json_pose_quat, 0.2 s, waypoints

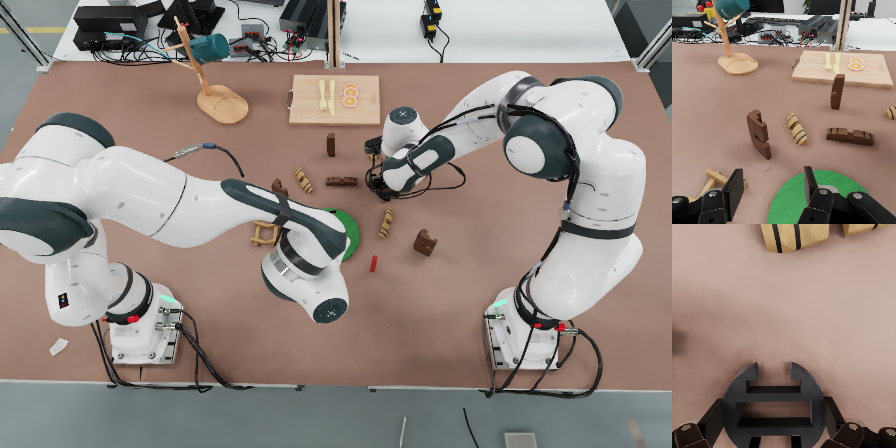R 405 -180 8, 0 0 -100, 39 -92 0, 83. L 182 71 201, 81 22 -55, 25 -97 -2, 54. Camera -281 -27 1123, 44 2 -90, 2 -100 -1
{"right": {"position": [0.405, -0.180, 0.008], "rotation": [0.001, 0.980, 0.199, 0.000], "gripper": 0.083}, "left": {"position": [0.182, 0.071, 0.201], "rotation": [0.070, -0.873, -0.105, -0.471], "gripper": 0.054}}

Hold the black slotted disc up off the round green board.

{"right": {"position": [0.404, -0.181, 0.010], "gripper": 0.044}, "left": {"rotation": [0.070, -0.873, -0.106, -0.471], "gripper": 0.055}}
